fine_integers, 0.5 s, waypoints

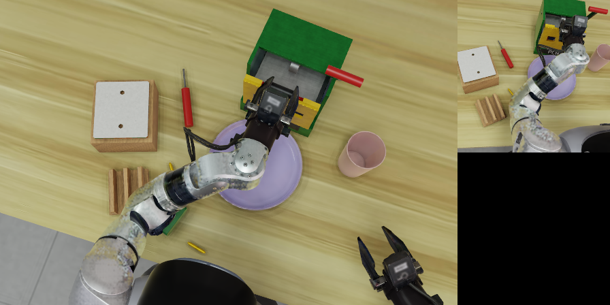R 211 -224 190, 72 57 -39, -66 74 -14, 39. L 405 -7 227, 97 -10 -23, 10 99 0, 40. Camera 73 -18 978, 25 8 -97, 31 -95 0
21150,-22357,18976,-7962,18215,3306,3916,40544,-679,22736,932,17984,-729,3996

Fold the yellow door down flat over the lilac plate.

12575,-24322,16192,-4591,19678,2851,4024,33641,210,20687,1018,19511,-616,3390
